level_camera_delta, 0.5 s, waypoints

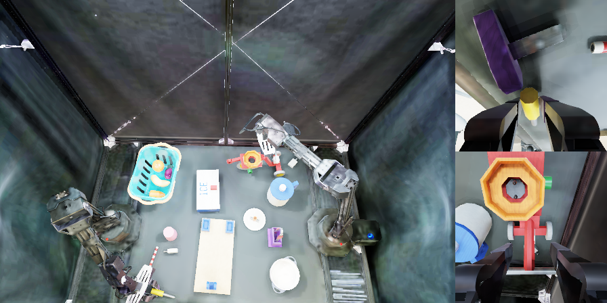R 183 1043 535, 17 99 2, -11 0 99, 44. L -260 1227 -12, 37 92 -14, 34 1 94, 17. Camera 1247, 2 90 44, 100 -2 0

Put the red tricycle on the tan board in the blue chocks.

R500500500500499500499 L540440510499490496483
